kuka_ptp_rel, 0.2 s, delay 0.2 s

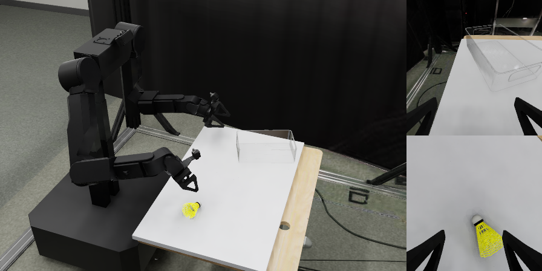R joints -21 32 10 -90 -35 37 71, 473 -261 105, 46 28 -84, 71 -69 16, 73. L joints -3 -4 2 105 4 1 -32, 449 234 95, 94 3 -35, 3 -100 1, 99. Camera 955 -1466 1218, -28 78 -56, 94 34 0

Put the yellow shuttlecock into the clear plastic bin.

R: PTP_REL {A1 -6.96, A2 1.14, A3 8.30, A4 7.42, A5 -4.49, A6 6.06, A7 2.91}
R: GRIP(61.8)
